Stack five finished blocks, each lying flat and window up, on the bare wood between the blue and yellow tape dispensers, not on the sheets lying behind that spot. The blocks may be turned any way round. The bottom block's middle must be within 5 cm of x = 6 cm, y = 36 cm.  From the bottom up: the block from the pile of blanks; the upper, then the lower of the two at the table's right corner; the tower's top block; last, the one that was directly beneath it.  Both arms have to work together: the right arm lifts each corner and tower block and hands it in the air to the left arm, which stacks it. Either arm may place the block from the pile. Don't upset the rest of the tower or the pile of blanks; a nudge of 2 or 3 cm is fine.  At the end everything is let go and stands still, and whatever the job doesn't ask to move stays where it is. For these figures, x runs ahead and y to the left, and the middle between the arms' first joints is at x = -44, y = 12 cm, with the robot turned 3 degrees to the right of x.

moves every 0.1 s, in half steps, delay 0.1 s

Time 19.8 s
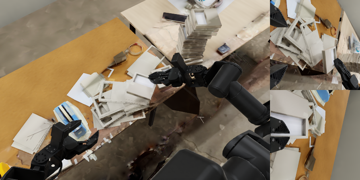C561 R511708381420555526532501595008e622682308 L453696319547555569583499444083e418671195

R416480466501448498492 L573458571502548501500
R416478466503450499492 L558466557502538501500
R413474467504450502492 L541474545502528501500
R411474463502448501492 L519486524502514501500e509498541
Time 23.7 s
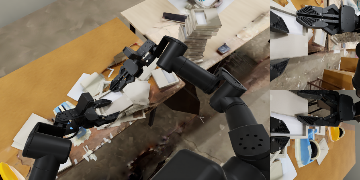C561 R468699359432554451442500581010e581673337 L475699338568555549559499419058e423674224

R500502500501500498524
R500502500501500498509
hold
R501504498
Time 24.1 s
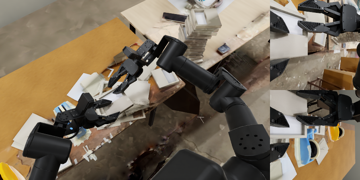C561 R468699360432555451442500581036e581673337 L475699338568555549559499419058e423674224

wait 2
R511484508
R523464517
R551452532502516501500
R575454538501528503500
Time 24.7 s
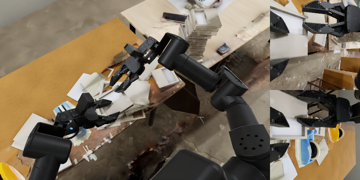C561 R472695361432555452443501582036e584671337 L475699338568555549559499419058e422674224

R591486534500538500500 L485498490500490500490
R589514525501546498500 L471498478500480500490
R593526517501548498500 L449502459500468500490
R594528515499548497500 L439504449500458500490
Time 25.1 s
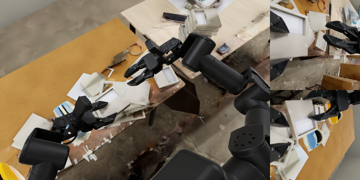C561 R486691368421554471466500594036e603669333 L472699337564555554565500424058e422674220

R596530516499548497500e593506425 L432506440498454499490
R593530517499546497500e573528417 L434504437498452499490
R592528516498548499500 L429504439500452500490
R592526516498548499500 L430504437500452500490
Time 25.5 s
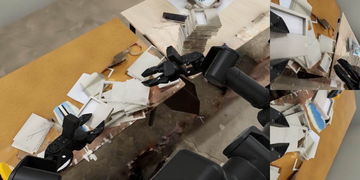C561 R506697373416555505506499600036e623672316 L455699325538554575589500455058e423679200

R592524516500548500500 L427506438498450499490e542542436
R590522519500548500500 L430504437498452499490e549546447
R586524522499548502500 L432502440501452498490
R581526526499550502500 L430504439500452500490
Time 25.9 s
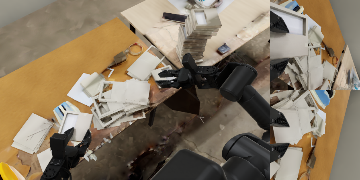C561 R525702377424555534540499592036e627683298 L439699313508555583600501490058e430687187

R578534529499550502500 L430514439499452497490
R573536533501548503500 L430520441499450497490e543518450
R570544538499548502500 L431548442499452497490e549516443
R567550541499548502500 L432570445498454499490
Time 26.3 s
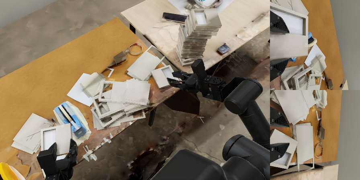C561 R541710385441555560571499571036e622694284 L423702301477554581596501527058e440693178

R554552543499544502500 L454596459497464496490
R550558543499544502500 L471608473499476497490
R535546535499534502500 L492600485497488496490
R522538523498524504500 L503582490496494495490
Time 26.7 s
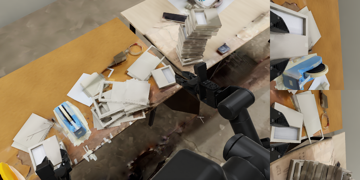C561 R554720394464555576590499544036e612702277 L411719294457554573587501550058e452697170

R512516516501512503500 L504542497
R501508503 L507516499
L505502503
L504502502
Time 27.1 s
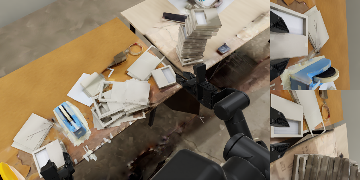C561 R556723396469554578593500537036e608704275 L411726293457555571586501552058e455698168

L504502502
L504500502
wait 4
R493516508 L503514499
R489534517 L503526499
R482556524 L503532495
R480564532498502499500 L503530495
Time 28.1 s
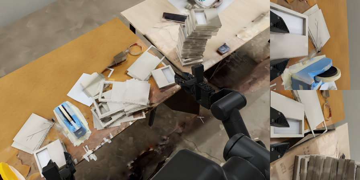C561 R555728399469554578593500537036e608704276 L412729293457555572586500551058e456698168

R481556526 L502518496498502499526
R485536524e500498521 L501508498497502501526
R493516512500498500463e507494513 L496502498499500502523
R500506504500498500463 L497502496499500502509
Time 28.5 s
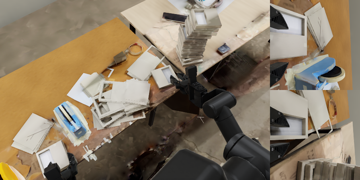C561 R552738403470555578593500536036e607705279 L412732293458555572586500551074e456698167

R499498502500500500474
R502500501500502500491
R500500500500500500490
R500500500500500500490
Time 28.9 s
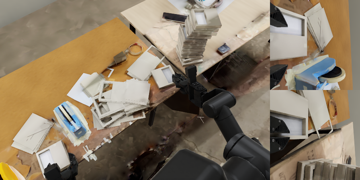C561 R551738404469555578593500536010e607705280 L412732293457555572586501551083e456697167

L505476491
L511454481
R504480502 L521418477500504500500
R505460503 L535398478500510500500
R511416508 L549400515503528504500
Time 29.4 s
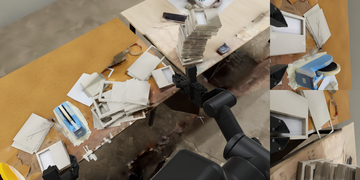C561 R552737403470556577593500537010e607704281 L417721289461557572588500548083e454696166

R514382512 L563420548503544504500
R485376503506482501490 L568438567503550504500
R454390489506462501490 L570450572503550504500
R437428477504454500490 L572458573502550501500
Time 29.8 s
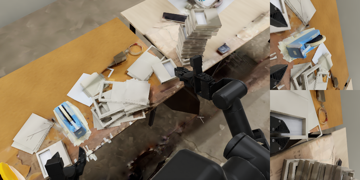C561 R551721403465556575591501542010e608703287 L429708297481556581597500523083e444692171

R430456473504450500490 L570458572502552501500
R424478463501448498490 L567456573501552503500
R427484463499448497490 L569456574501550503500
R424480463501448498490 L571456575501550503500
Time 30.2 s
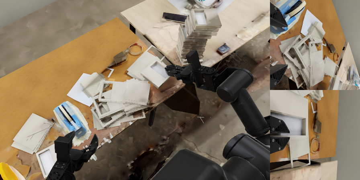C561 R534709395436554555566501575010e620691297 L448699313517555582598499480083e428684188

R425480466501450498490 L575456575502552501500
R423482465501448498490 L575456575502552501500
R422478467503448499490 L575456575502550501500
R423478465501450498490 L573458571502550501500
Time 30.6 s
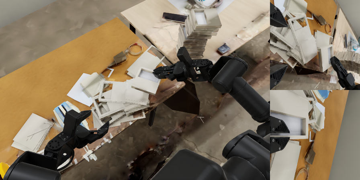C561 R517705387420554526532501595010e623679309 L463691328547555569583499444083e421676209

R422478467501448498490 L571460570502548501500
R421474469503448499490 L555470557499538502500
R421474469502450501490 L542476544499528502500
R420470468502448501490 L519486524502514501500
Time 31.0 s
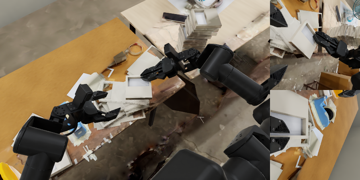C561 R502702378417555494494501600010e617671323 L477684340567555551561499421083e421667228

R417468469501448503490 L506494510
R414466469503450504490
R417468469501452503490
R432470474501462503490
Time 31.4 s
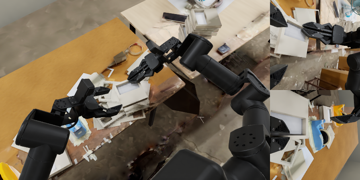C561 R488699372424556467461501592010e600671333 L478683342568554549558500419083e421666232

R446474482501470503490
R471484491501484503490
R487490500
R499496502
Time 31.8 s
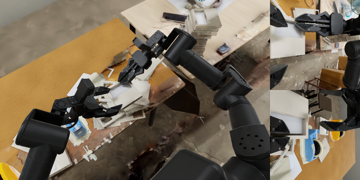C561 R478695367432555451442500581010e584670338 L478683342568554549558500419083e421665232

hold
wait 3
L509514505
L518528510
L527544513498498499500
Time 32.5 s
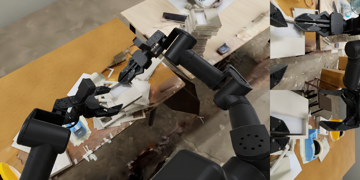C561 R478695367432555451442500581010e584670338 L479684343568554549558500419083e422666232

L532552517
L526546514
L518536510
L507518504500500500460
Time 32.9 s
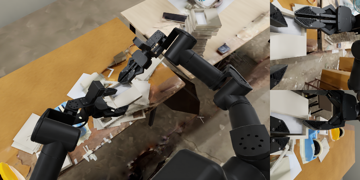C561 R478694367432555451442500581010e584670338 L484693346568554549559500419083e425670234

L504508500500500500460
L500502500500500500460
L500502500500500500460
L500502500500498500460
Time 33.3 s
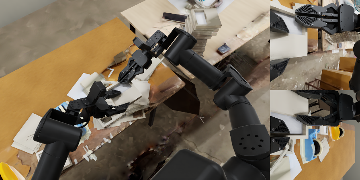C561 R478694367432555451442500581010e584670338 L485694346568554549559500419059e426671235

L500502500498498499460
hold
hold
hold
